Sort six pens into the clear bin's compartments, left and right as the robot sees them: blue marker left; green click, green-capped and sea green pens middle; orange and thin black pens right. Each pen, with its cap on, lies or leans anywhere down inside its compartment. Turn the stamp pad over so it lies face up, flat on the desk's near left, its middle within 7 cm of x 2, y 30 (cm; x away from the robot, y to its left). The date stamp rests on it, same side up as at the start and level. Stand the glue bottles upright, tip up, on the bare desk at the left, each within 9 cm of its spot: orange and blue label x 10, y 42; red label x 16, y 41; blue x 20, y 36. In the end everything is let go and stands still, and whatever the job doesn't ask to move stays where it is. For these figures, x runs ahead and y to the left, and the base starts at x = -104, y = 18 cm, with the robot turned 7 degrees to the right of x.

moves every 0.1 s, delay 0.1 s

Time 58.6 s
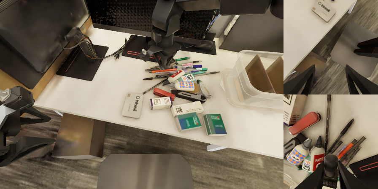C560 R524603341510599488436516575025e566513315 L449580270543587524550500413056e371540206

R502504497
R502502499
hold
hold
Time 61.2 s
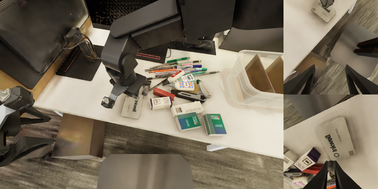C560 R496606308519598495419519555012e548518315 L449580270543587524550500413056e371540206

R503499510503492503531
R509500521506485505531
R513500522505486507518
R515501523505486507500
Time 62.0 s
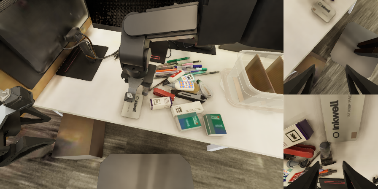C560 R502607322508599514403504525043e561527316 L449580270543587524550500413056e371540206

R506502507501496503500e510494500
R506500504501497500500
R504500510
R504502508501500500500e499486501
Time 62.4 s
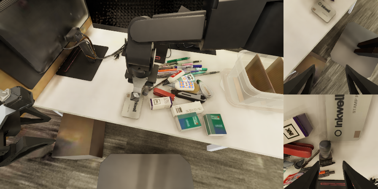C560 R503609323504599515402501521043e565530316 L449580270543587524550500413056e371540206

R504503508e496481501
R509501512503498498500
R503500511
R502502505e495485500
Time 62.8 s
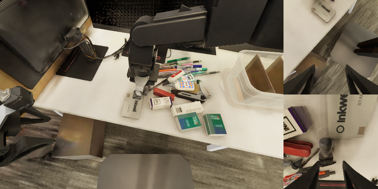C560 R504611325503599515402500520043e564526316 L449580270543587524550500413056e371540206

R503501504e494485500
R505496506502499498500
R499496504
R499496503
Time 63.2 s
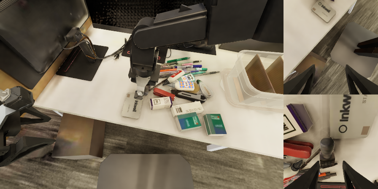C560 R505612326503599514402500520043e563524316 L449580270543587524550500413056e371540206

R499496503
R499496503
R500496502
R499497501
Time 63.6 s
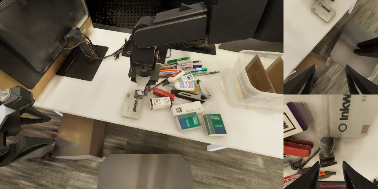C560 R505611326503599515402500519043e563523316 L449580270543587524550500413056e371540206

R500499500
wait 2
R503503502500504499500
R507506503500508499500
R509509505499506500500
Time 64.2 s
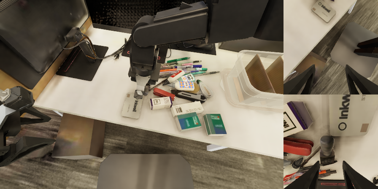C560 R506611327504599516402500522043e563523316 L449580270543587524550500413056e371540206

R511509507499503500500e503497500
R511514504e501500500
R511515502
R505512503
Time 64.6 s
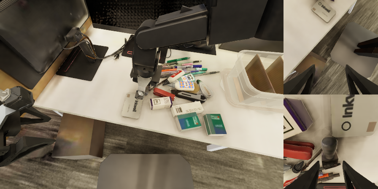C560 R507614327504599515403500524043e563523316 L449580270543587524550500413056e371540206

R505514502
R505516500
R504519497
R504513498
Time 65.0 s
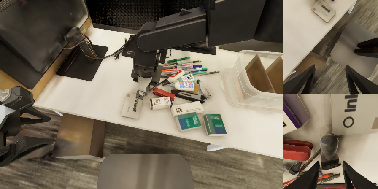C560 R508617329504598517403500524043e563524316 L449580270543587524550500413056e371540206

R503507500
R502504501
R502504501
R501504501500501500460
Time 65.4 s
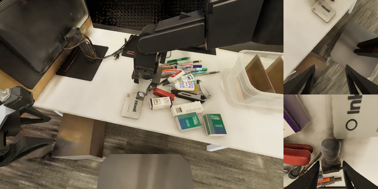C560 R508618329504599516403500525043e563525316 L449580270543587524550500413056e371540206

R501504501500501500460
R502504500499501500468
R501504499499501500468
R501504499500501500468
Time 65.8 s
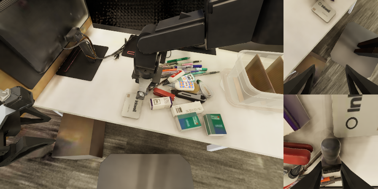C560 R508618329504599516403500525033e563525316 L449580270543587524550500413056e371540206

R501498500
R500492501
R499483501
R499476502e499477500
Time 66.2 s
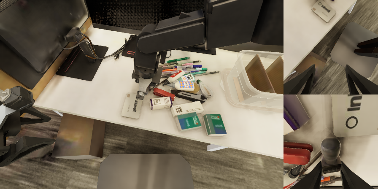C560 R508618328505599515403501526033e563524316 L449580270543587524550500413056e371540206

R497470505e500472499
R500468507503498499490
R499481502
R498489501
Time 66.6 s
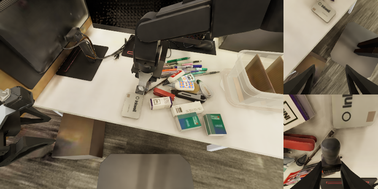C560 R509610329506599515404501527033e563518316 L449580270543587524550500413056e371540206

R498492500
R498492500
R498492500
R498492501
R499494502
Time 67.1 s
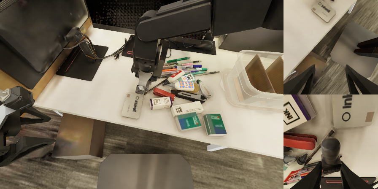C560 R508609329506599515404501526032e563517316 L449580270543587524550500413056e371540206

R499496501
R499498500
hold
hold
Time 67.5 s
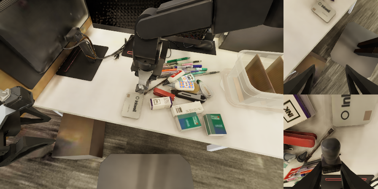C560 R508608330505599516403501526032e563516316 L449580270543587524550500413056e371540206

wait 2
R491499487503500502490
R483499475507501504490
R479501467507499504490
R486504474503497502490
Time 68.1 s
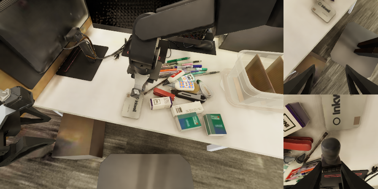C560 R504606325502597524404495529032e562516316 L449580270543587524550500413056e371540206

R485506472503497502490
R484508471506500502490
R481511460504498502490
R485524466502497501490
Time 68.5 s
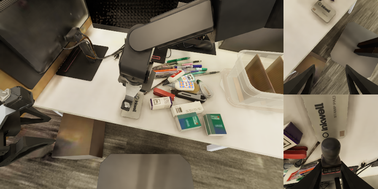C560 R495605315497594535405486529032e558519316 L449580270543587524550500413056e371540206

R493535477
R500529488e499533500
R501518495e503525499
R498511501
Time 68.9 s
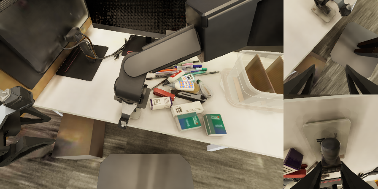C560 R494613309497594534404488525032e554526316 L449580270543587524550500413056e371540206

R500508502
R501507501
R501507500500501501514
R501507500500501501514
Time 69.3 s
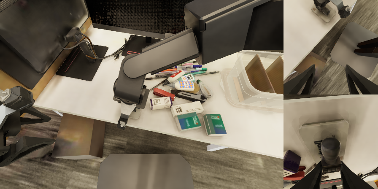C560 R493614310496593536404486525033e555528316 L449580270543587524550500413056e371540206

R502506498499501500513
R502506498
R501505499
R502503500
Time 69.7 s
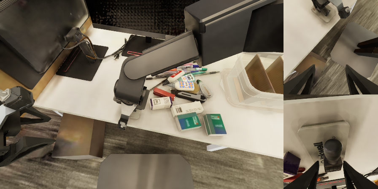C560 R493615309496594535404486525044e555529316 L449580270543587524550500413056e371540206

R502502501
R501489503
R501477504
R499467506
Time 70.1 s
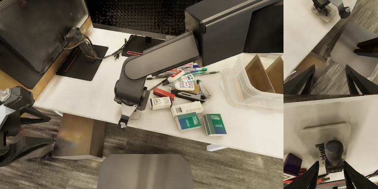C560 R494614308497594533404487527044e555529316 L449580270543587524550500413056e371540206

R499462509
R499476504
R500490501
R500497499
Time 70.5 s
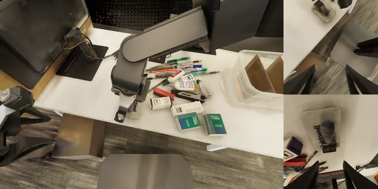C560 R494604311496594534405486527044e557521316 L449580270543587524550500413056e371540206

R500498499
R500497499
R500498499
R500498499
R500498500
R500498501
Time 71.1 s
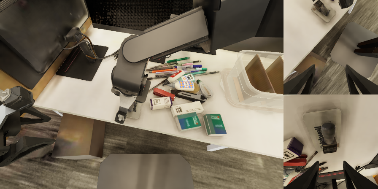C560 R494604310496594534404486526044e557521316 L449580270543587524550500413056e371540206

hold
hold
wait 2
R511499503499509500511
R522498506498517501511
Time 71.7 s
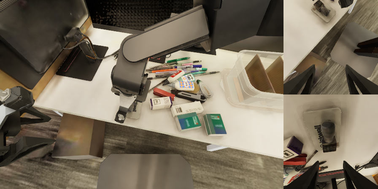C560 R494603310497594534406486531049e559520316 L449580270543587524550500413056e371540206

R530498511499519501506
R532500509498520501500
R529500507499518501500
R529500506498518501500
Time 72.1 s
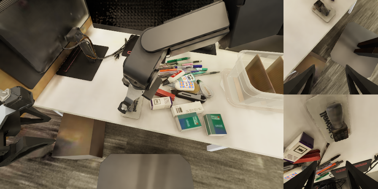C560 R506602315505595532419484557054e569520315 L449580270543587524550500413056e371540206

R529500506498519501500
R529500507498519501500e521489496
R528501505497519501500e519486495
R530498508499518499500
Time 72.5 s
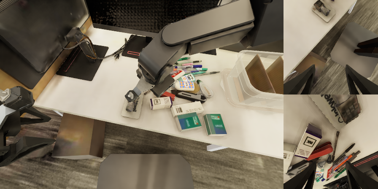C560 R515602317510596527436485576054e578518314 L449580270543587524550500413056e371540206

R530500507498519500500
R530501506498520501500
R529501507498519501500
R528501505497519501500e521492492
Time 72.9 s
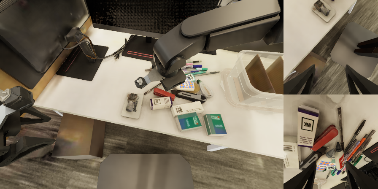C560 R527600320516596522460486591054e587516311 L449580270543587524550500413056e371540206

R528501506498520501500e519491492
R530498509500519500500
R528502507498518501500
R524506505498516501500
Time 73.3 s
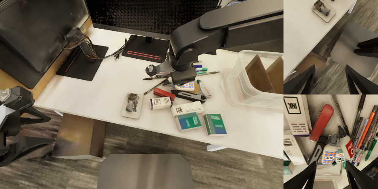C560 R538600323519597515487488598054e596513308 L449580270543587524550500413056e371540206

R517507506499512500500
R511511504499507500500
R505515502499504500500
R504518499e497508503
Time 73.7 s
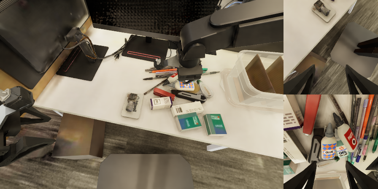C560 R543600325519597512500488599054e600514305 L449580270543587524550500413056e371540206

R504517500e496508503
R504514501
R501514500
R501516498499501499500
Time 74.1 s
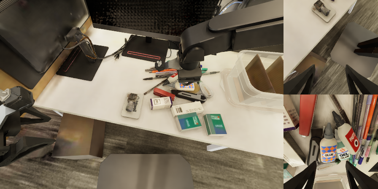C560 R544604326519597511502488599054e600515306 L449580270543587524550500413056e371540206

R501515498
R500511498
R500508499
R500508499
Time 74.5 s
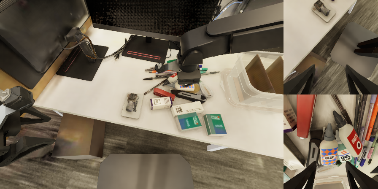C560 R545606326520597511502488599054e600517306 L449580270543587524550500413056e371540206

R500508499
R500507498
R499507498
R499506498
R500503499
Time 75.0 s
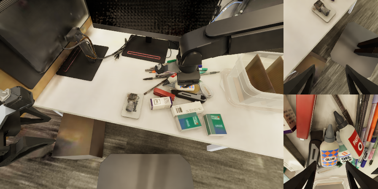C560 R544607326520597511502489599054e599517306 L449580270543587524550500413056e371540206

hold
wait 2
R505505498499503497500
R509509496499506493500
R506513496499503495500
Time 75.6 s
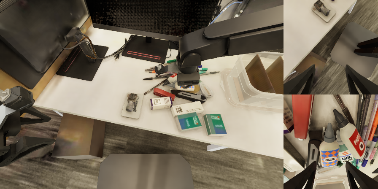C560 R547609326526596510506488599054e599519307 L449580270543587524550500413056e371540206

R500513496
R500511500
R500511501
R500511502
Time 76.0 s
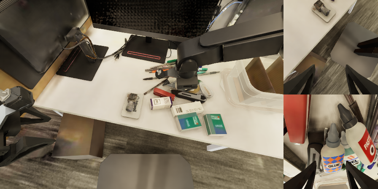C560 R547613325526596509506489599054e597521307 L449580270543587524550500413056e371540206

R500511501
R500505502e502509499
R500501502e502506499
R500502501499501500460
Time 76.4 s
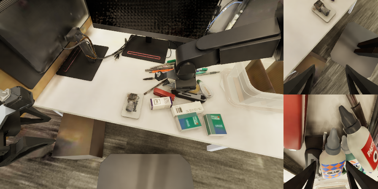C560 R547616325527596509505489599054e597524308 L449580270543587524550500413056e371540206

R501501501500501500460
R501501501500501500460
R500501499500501500460
R500500500500501500460
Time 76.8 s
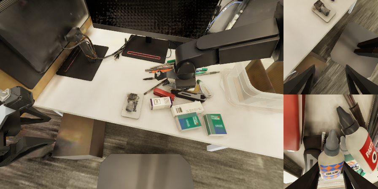C560 R547616326527596509506489599041e597524308 L449580270543587524550500413056e371540206

R500495500
R499488502
R499471503
R498455503
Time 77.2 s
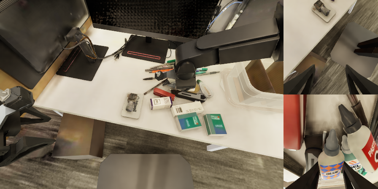C560 R547615324529596505507492599040e597522307 L449580270543587524550500413056e371540206

R497461507503499502490
R498480506503499502490
R500494501
R500496499
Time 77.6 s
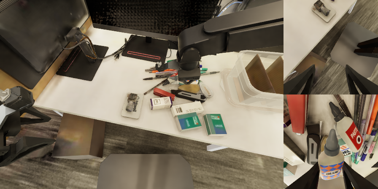C560 R547605327528596508507489599040e599517306 L449580270543587524550500413056e371540206

R500496500
R500496500
R500496500
R500498500
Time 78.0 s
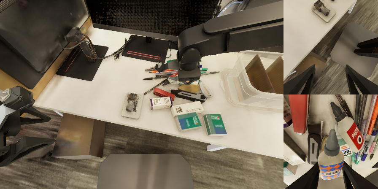C560 R547605326527596508506490599040e599517306 L449580270543587524550500413056e371540206

R500498501
R500498501
R500498501
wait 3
R485495501500499508490
R471491501499498516490
R465489501499497518490
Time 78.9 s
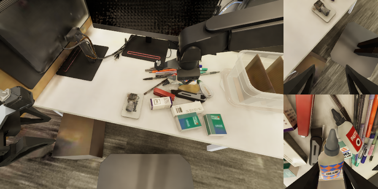C560 R543603326519598508506491599040e600517306 L449580270543587524550500413056e371540206

R467491500498497517490
R467493498498497517490e500504500
R467493500498498517490
R466494499498497517490
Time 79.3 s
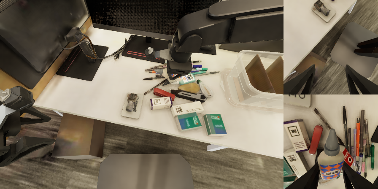C560 R528598326492599507503493600040e601517305 L449580270543587524550500413056e371540206

R465495500498498518490
R465499499497498517490
R463500499497497517490
R461503499497497517490e492529504
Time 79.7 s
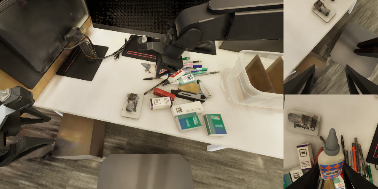C560 R514593326466594504500496600040e601521305 L449580270543587524550500413056e371540206

R461506500497497517490e491532504
R461512500497498518490
R463514501498498516490
R477512500498499509490
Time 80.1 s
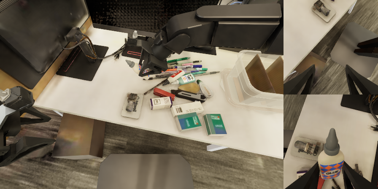C560 R499593326442581500496497600040e598530307 L449580270543587524550500413056e371540206

R476513500498499509490
R468511501498498514490
R473514498497498509490
R473515498497498509490
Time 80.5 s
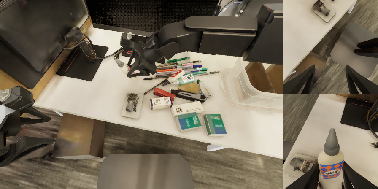C560 R488595326429571497493498600040e593538308 L449580270543587524550500413056e371540206

R468512501498498514490e481532500
R475514501497500510490e483530499
R473516498496499511490
R467513500498498514490
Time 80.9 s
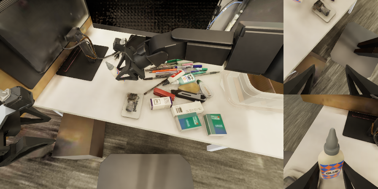C560 R478598326418557492489498599040e586547308 L449580270543587524550500413056e371540206

R473513502498500509490
R473516496497498509490
R468513500497498514490
R474516502497500509490
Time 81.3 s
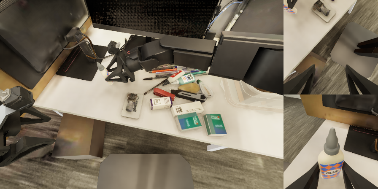C560 R467599326409541489486497599040e579553309 L449580270543587524549500413056e371540206

R473520498497499508490e472525495
R470519499498499511490e467526494
R476520502497502507490
R482527496498500502490
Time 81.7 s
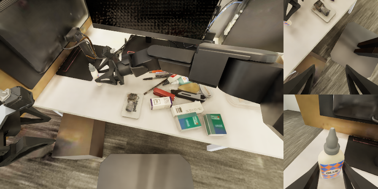C560 R456603327405527487485496599040e568560308 L449580270543587524550500413056e371540206

R484532497
R489534498
R493526492497500499490
R499515495
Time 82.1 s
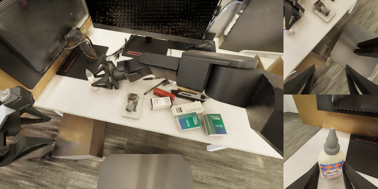C560 R451610327404523486485497599040e560564307 L449580270543587524550500413056e371540206

R499511497
R497509494499499499522
R497508493499499499522
R497508494499499499520
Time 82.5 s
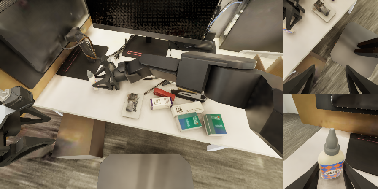C560 R452611328404524487486497599050e560565306 L449580270543587524550500413056e371540206

R497508493
R498508495
R499506496
R500503499
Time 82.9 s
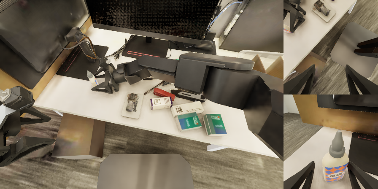C560 R451612326404524486485498599061e559565306 L449580270543587524550500413056e371540206

R514498502
R527494503
R536486507501501495500
R537480510503501490500
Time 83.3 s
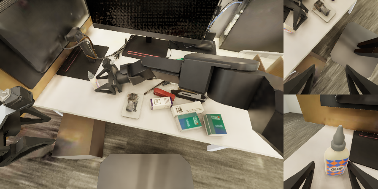C560 R459615326406530486485501599061e566563306 L449580270543587524550500413056e371540206

R530464507504499489500
R526457507505499488500e534473505
R515468504505499495500e522485502
R504481501
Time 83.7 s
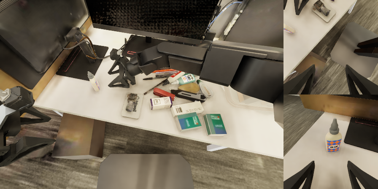C560 R469606328412545487485499599061e577558307 L449580270543587524550500413056e371540206

R500493499
R500494500
R500494501
R500494501
